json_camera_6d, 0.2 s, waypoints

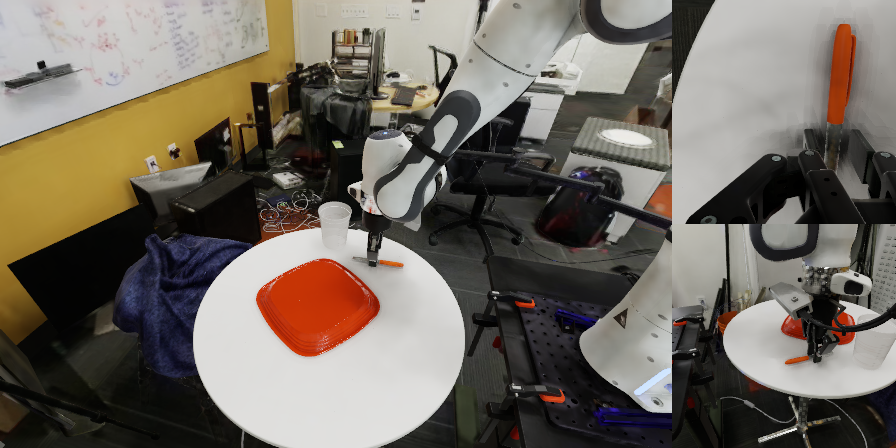R 101 93 880, -1 81 58, -22 57 -79, 28. Camera 601, 1 -81 -58
{"arm": {"position": [0.101, 0.093, 0.880], "rotation": [0.977, 0.130, -0.172, -0.215, 0.570, -0.793], "gripper": 0.028}}

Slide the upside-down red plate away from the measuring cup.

{"arm": {"position": [0.101, 0.071, 0.863], "rotation": [0.976, 0.133, -0.172, -0.217, 0.570, -0.793], "gripper": 0.070}}
